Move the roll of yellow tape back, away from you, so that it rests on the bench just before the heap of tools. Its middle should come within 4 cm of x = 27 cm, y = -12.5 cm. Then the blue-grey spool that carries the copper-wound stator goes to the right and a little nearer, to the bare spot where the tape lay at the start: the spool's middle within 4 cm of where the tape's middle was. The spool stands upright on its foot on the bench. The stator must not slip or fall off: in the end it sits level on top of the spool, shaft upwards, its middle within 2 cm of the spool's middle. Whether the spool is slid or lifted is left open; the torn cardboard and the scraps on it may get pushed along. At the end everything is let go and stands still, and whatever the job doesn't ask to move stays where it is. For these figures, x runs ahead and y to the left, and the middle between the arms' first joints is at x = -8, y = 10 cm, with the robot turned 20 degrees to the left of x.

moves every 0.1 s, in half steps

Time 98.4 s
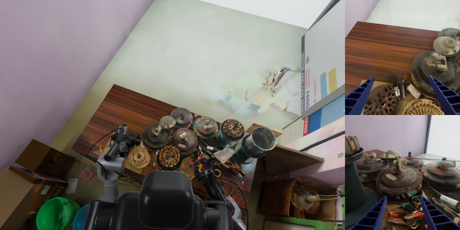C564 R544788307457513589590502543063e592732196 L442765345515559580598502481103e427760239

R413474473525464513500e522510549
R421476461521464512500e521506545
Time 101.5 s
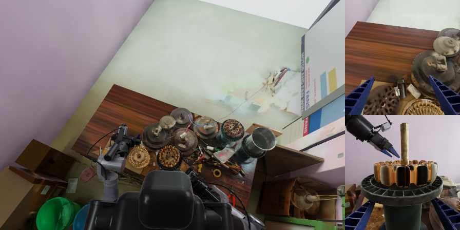C564 R506779302424487564565500576103e592742217 L442765345515559580598502481103e427760239

R482500514
R482500512
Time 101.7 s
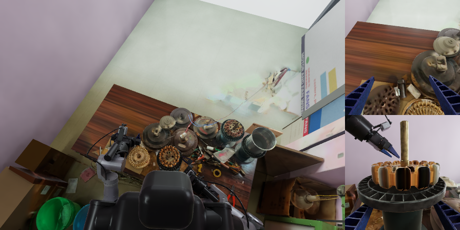C564 R504779303424487564565500576103e592743218 L442765345515559580598502481103e427760239

R484500511
R486500509
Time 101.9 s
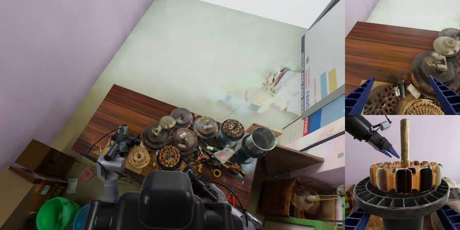C564 R503779305424486564565500576103e591744218 L442765345515559580598502481103e427760239

R487502509
R489500508
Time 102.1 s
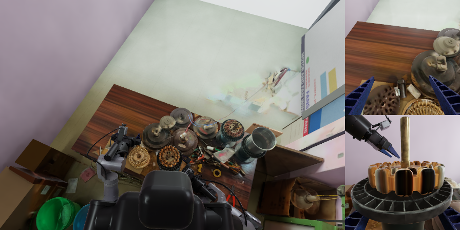C564 R502779305424486564565500576103e590744219 L442765345515559580598502481103e427760239

R489500508
R486492509
